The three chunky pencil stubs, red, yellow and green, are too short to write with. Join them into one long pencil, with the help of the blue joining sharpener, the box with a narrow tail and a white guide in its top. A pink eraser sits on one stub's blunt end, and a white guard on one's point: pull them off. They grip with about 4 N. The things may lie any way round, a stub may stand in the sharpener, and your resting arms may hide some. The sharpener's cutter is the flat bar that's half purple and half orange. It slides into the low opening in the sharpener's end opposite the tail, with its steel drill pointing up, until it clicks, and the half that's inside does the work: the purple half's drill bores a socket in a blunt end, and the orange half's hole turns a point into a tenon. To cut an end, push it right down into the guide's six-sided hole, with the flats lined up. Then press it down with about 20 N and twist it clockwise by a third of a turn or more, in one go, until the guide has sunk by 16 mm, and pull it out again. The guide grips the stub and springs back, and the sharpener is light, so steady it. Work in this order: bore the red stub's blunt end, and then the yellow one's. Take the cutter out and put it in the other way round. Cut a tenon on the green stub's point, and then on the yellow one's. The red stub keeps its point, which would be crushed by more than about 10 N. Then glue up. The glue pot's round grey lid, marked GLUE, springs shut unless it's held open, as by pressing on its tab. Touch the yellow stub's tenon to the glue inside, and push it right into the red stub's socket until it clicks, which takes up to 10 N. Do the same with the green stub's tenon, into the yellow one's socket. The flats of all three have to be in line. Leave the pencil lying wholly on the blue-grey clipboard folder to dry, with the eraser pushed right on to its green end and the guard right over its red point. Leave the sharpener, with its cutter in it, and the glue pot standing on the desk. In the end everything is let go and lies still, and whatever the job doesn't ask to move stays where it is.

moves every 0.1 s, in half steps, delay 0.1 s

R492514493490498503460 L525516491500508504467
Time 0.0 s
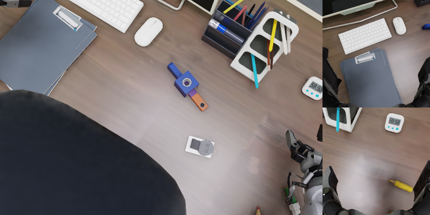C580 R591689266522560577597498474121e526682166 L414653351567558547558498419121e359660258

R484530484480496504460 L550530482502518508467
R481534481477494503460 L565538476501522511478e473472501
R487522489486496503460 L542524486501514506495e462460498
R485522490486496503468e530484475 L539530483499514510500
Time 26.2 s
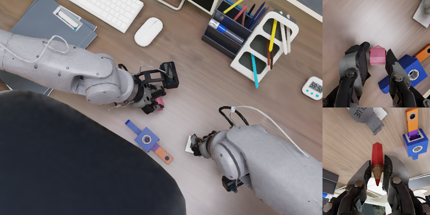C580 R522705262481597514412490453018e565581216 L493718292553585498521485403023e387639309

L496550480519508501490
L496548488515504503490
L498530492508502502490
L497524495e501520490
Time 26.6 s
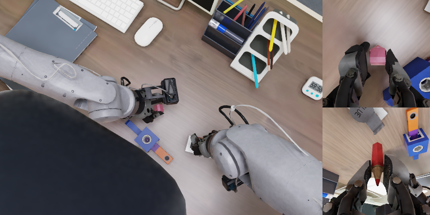C580 R522705263481597514412490453018e564580216 L493726289552585507516498401023e390643308

Re492492507 L498524501e498518488
Re492492507 L497526499
L500518500
L500516500
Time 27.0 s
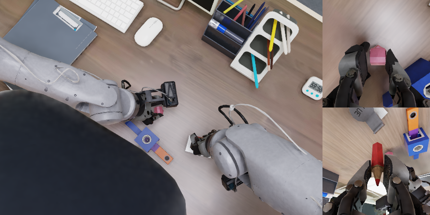C580 R522705263481597514412490453018e563580217 L493730289552585507516499401023e391645306

L500514500
L499514498
L497514499
L497514499
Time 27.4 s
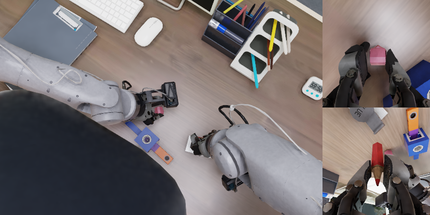C580 R522705263481597514412490453018e563580217 L493733289552585508516499401023e391646306

L497512499
L499506498
L497506499
L496506500
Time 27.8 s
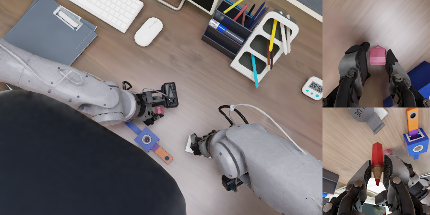C580 R522705263481597514412490453018e563580217 L493733289553585508516499401023e391647306

L496506500
L496506500
L496506500
L496506500
L496506500
L496506500501500502522
L496506500501500502522
L496506500501500502519
L497504499
L497504499
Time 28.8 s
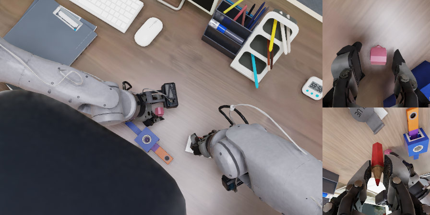C580 R522705263481597514412490453018e563580217 L493734289553585508516499401043e392647306

L497504499
L497504499
L497504499
hold
L495472498
L489442497499502498500
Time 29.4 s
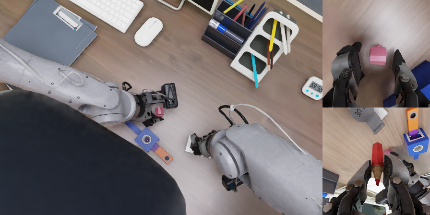C580 R522705263481597514412490453018e563580217 L492734289552585508516500401043e391646306

L491420500500504496500
L496448505
L487466498499516489500
L472474490495530482500
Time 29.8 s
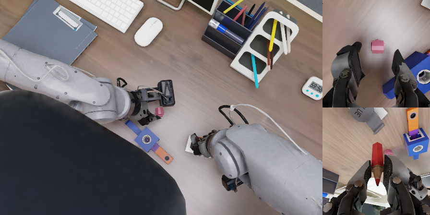C580 R522705263481597514412490453018e563580217 L491723288554584505512498401043e386641307

L461482496496532480500
L463494495496532480500e440474482
L464500492494532481500e451482481
L461504496495530482500
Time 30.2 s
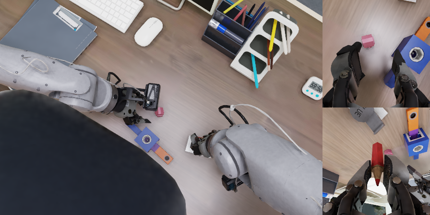C580 R522705263481597514412490453018e563580217 L485720284565575486486494401043e375635305

R470502500497492495490 L468502499496526484500
R440504503495484491490 L472504499495522487500
R420506504495478491490 L476504497496520488500
R422506503494478489490 L476504497498520488500
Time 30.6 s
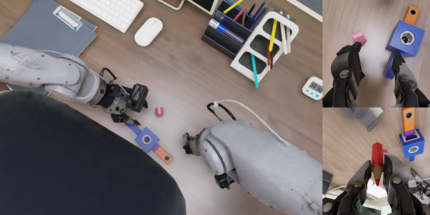C580 R515705264485598511415493448018e559580222 L479720283569566470466493406043e370633303

R423506505494478489490 L477502495497522486500
R421506506494480489490 L476504497496522488500
R423506505494480489490 L476506497496522488500
R423506505495480491490 L480504497498520488500
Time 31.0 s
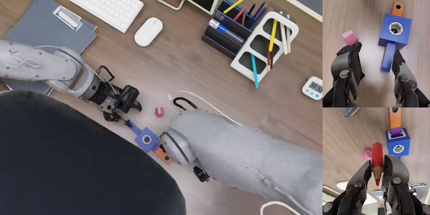C580 R501706265491599506422497438018e548581233 L474720281569558457451495413043e370632303

R432506505495482491490 L482504496498518488500
R451504502497486495490 L487502498498512492500
R464512501498490496490 L488510499497510495500
R473520501498494496490 L491514496497510495500
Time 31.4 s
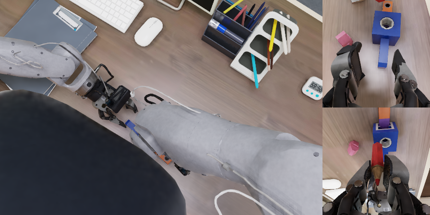C580 R490707266496600502429499430018e538583241 L471721280568552448441498420043e371633303

R475522500498494496490 L492516498500508496500
R479518500 L494512497498508496500
R484514500499496498490e498526513 L495508498498506496500
R486512499e505526509 L496508500e502512495
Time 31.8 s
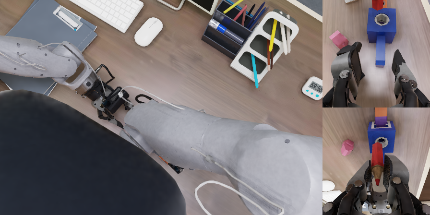C580 R486711266499600501431500427018e533586244 L470724279566549444436499423043e373635304

R486510499 L495506498499504498500
R488508499497498499490 L497504499
R489508501 L500502500499502498500
R487508500e506522506 L500502500500504496500
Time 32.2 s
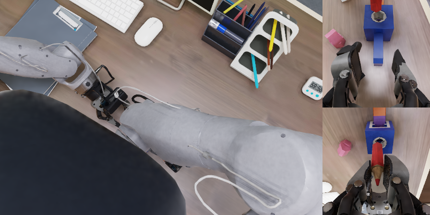C580 R485712266499600500432500427018e533589245 L468725279565548442434499425043e374637303

R490506499500498500490e511524503 L498502501
R492504498 L498504501
R495500498
hold
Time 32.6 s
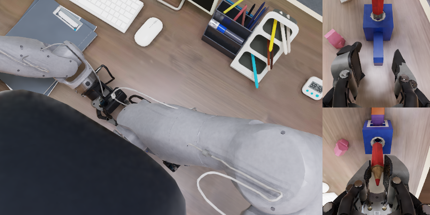C580 R483714266500600500433500426018e534592246 L468726279565547441433500426043e374638303

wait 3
R501504497
R503508496
R503512496 L509518491
R504512498 L516532484
R502510499e512520501 L513530482498500501500
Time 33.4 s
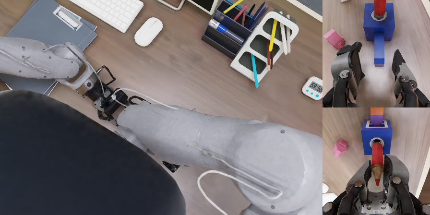C580 R483715265499600500433500426018e534593246 L470728278566547441433501426043e375639303

R500510500e512520501 L509524488
R497510499 L510524493
R498508501 L510522490
R501506502 L507518492
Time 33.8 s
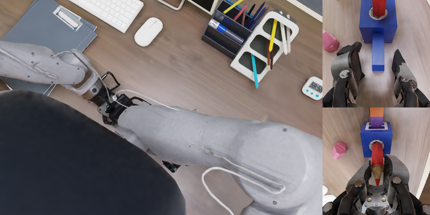C580 R483716265499600500433500426018e536596247 L472733276566547441433500426043e379643303

R502506499 L506514494
R502506499 L505510497
R500504500 L503506496
R500506500 L499502498500500500460
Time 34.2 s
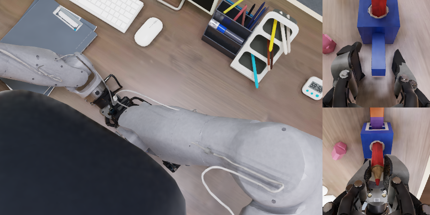C580 R483717265499600500433500426018e535597247 L473735275566547441433500426043e381645303

R500510500 L500500500500500500460
R500512500 L499500503500500500469
R500512500 L499500503500500500482
R502508499 L499500503501500502481
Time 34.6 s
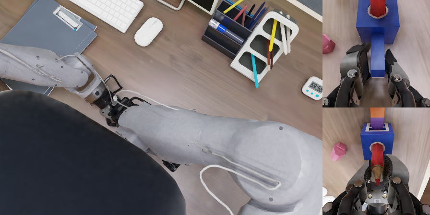C580 R483718266499600500433500426018e535598247 L473736274566547441433500426020e381645303

R502506499 L499500503501500502481
hold
hold
hold
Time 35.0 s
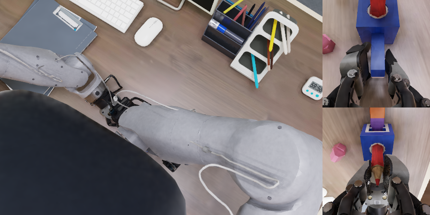C580 R483719266499600500433500426018e536599247 L473736275565547441433500426020e381645303

R502502499500542500490
R502506499500584500490
R499512498500598500490
R498516496498600501490
R499516498499602503490
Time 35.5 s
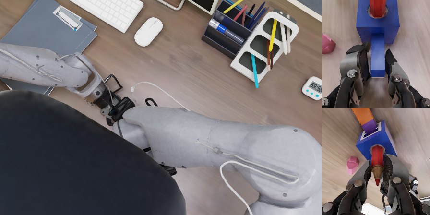C580 R484721265501600501404501473018e541607246 L473735275565547441433500426020e381645303

R499516498499602503490e514534492
R501514497500604500490
R503512496499616498490
R503510496499626498490
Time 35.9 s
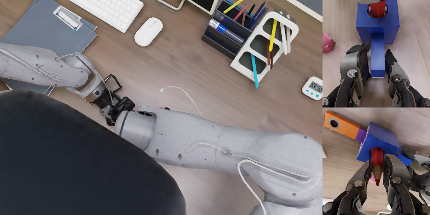C580 R483722265499600501405499531018e546616244 L473736275565548441433500426020e381645303

R504508495497636499490
R508506493496634497490e498508501
R510504490494626497490e499512498
R508506489493592495490
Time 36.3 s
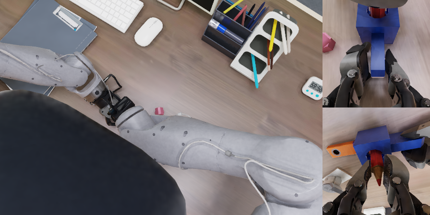C580 R482724266499600503451497587018e548621242 L473736275565548441433500426020e381645303

R504512491495550498490
R502514495497528499490
R502512492498518501490
R502508492498514501490
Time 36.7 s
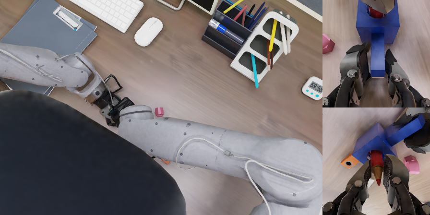C580 R482724266500600501485499599018e548623242 L473736275565548441433500426020e381645303

R502504492497512499490
R502502492497508499490
R502504492497506499490
R502504492
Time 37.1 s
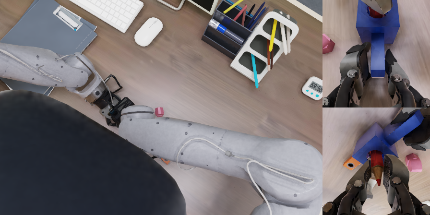C580 R482724266500600501492499600018e548624242 L473736275565548441433500426020e381645303

R502508492
R502510492
R502512492
R500500500500500500490
hold
R500500500
R501500497
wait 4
R502472499
R500444500
R514436504500492500490
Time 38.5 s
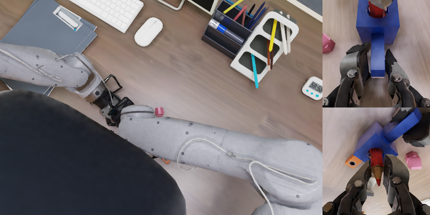C580 R483721266500600501493499600018e549622241 L473736275565548441433500426020e381645303

R525440509500486500490
R550464521502478499490
R565484531503470501490
R557498521502478499490e535498472
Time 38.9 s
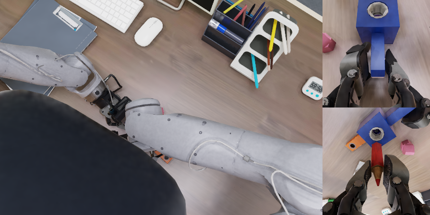C580 R489712267500600500479500598018e554615239 L473736275565548441433500426020e381645303

R560500522502480499490e532500471
R560500522501472502490
R554500521500480500490
R557500521500480500490
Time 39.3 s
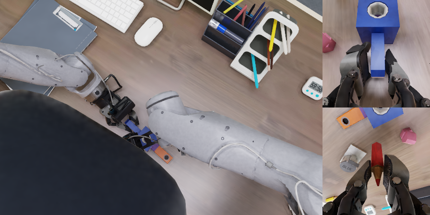C580 R500712271500600501461499592018e560615233 L473736275565548441433500426020e381645303

R563500525500470500490
R555500522502480499490e515478485
R552500520500480500490e501448497
R568498525501470497490
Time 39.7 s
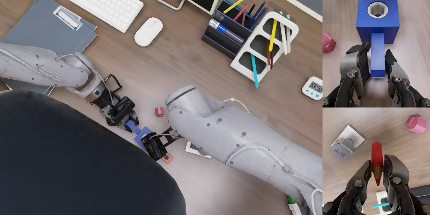C580 R510713274499600500445499583018e564613229 L473736275565548441433500426020e381645303

R563496523503478496490
R561498519501478497490e496460497
R564498522499470498490e490450503
R563496525502478495490
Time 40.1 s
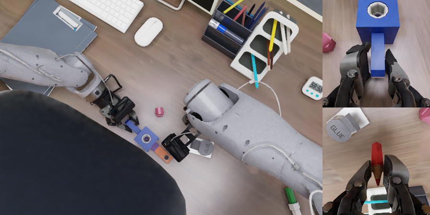C580 R521713277498600500429499571018e564605228 L473736275565548441433500426020e381645303

R561502524503478496490
R563512523500470500490e476462515
R559510520501478497490e473464517
R545522516502486495490
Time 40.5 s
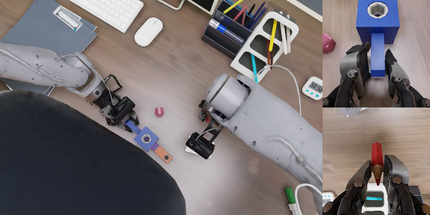C580 R532715281498600500418499557018e561599230 L473736275565548441433500426020e381645303

R526536511501488497490
R522542506499490498490
R511528503
R506524503
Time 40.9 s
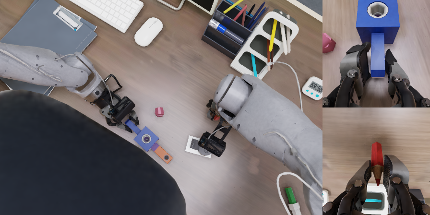C580 R538721283500600500413500550018e559600233 L473736275565548441433500426020e381645303

R502524504
R501524502
R498518501
R499514503
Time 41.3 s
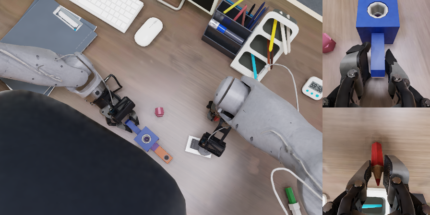C580 R539726283500600500413500550018e558603234 L473736275565548441433500426020e381645303

R500514504
R500514504
R499514503
R499510503
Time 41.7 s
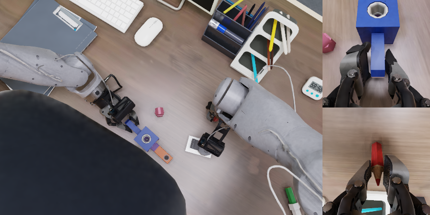C580 R539728283500600500413500550018e558605235 L473736275565548441433500426020e381645303

R499504503
R500502504
R500502504
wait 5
R499502503500498500528
R499502503500498500528
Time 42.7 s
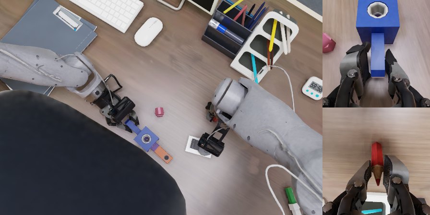C580 R538729283500600500413500550020e558606235 L473736275565548441433500426020e381645303

R501502502500500500524
R502500504502500499506
R499498503
R498498501
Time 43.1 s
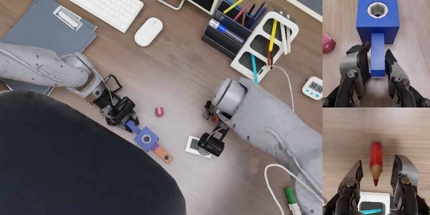C580 R539730283500600500413500549045e558606235 L473736275565548441433500426020e381645303

hold
R502498504
R502498504
R500452504
R500408504
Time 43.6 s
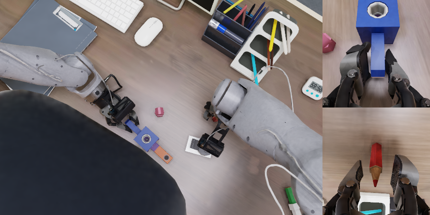C580 R538729282500600499413501549045e558605234 L473736275565548441433500426020e381645303

R518400504504512498500
R536418494503524494500
R548458483504532491500
R550486484506536490500
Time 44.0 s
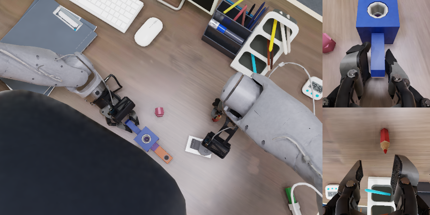C580 R543713281504600500419503559045e561595229 L473736275565548441433500426020e381645303

R551504477501538490500e515496481
R550508475501536490500e508492489
R555506475502536487500
R554506473501536490500
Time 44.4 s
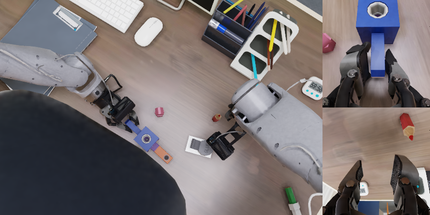C580 R553713276512599500438507578045e565594224 L473736275565548441433500426020e381645303

R552508474501536490500e504496491
R553510476501538490500e496490500
R558506477502536487500
R558506477504536486500
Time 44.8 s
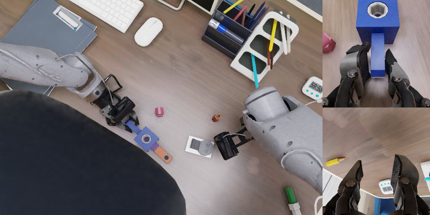C580 R564715270518598497462510592045e566594222 L473736275565548441433500426020e381645303

R556508477503538489500
R555510475501538490500e494496506
R556510477502538487500e491494509
R558504477501534486500
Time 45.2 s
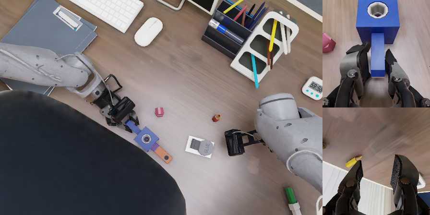C580 R574717265524597493490510599045e567594221 L473736275565548441433500426020e381645303

R557506478502536487500
R556510477503538489500
R555510475503536489500
R555508475503536489500
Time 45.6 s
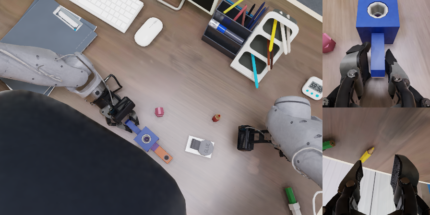C580 R585718261530595487516508598045e568596221 L473736275565548441433500426020e381645303

R556510474501538488500
R557510476501538488500
R556512477503536489500
R549514478503534489500
